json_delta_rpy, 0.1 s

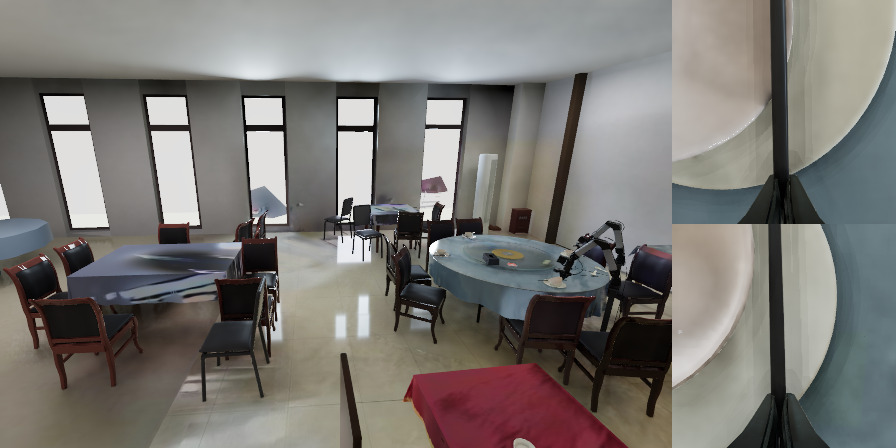R 351 -480 -31, 34 -26 -90, -60 -80 1, 6. L 372 488 -32, 19 21 -96, 70 -72 -1, 6. Camera 17 3953 1235, 67 -69 -25, -72 -70 0

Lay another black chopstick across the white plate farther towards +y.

{"right": {"grip": 0.00}, "left": {"position": {"x": -0.2, "y": 0.8, "z": -0.2}, "grip": 0.00}}
